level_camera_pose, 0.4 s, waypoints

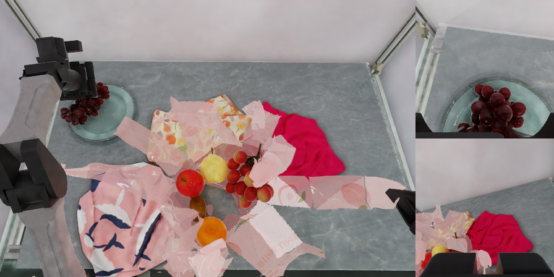R 350 518 131, -27 37 89, 91 40 11, 1. L -378 723 493, -9 83 56, 99 1 14, 53. Camera 801, 0 90 43, 100 0 0
R587629283473537589591540511001 L405681373491583556599501514053

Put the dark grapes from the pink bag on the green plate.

R587630283472538588591540511000 L405681374491582556599501515013
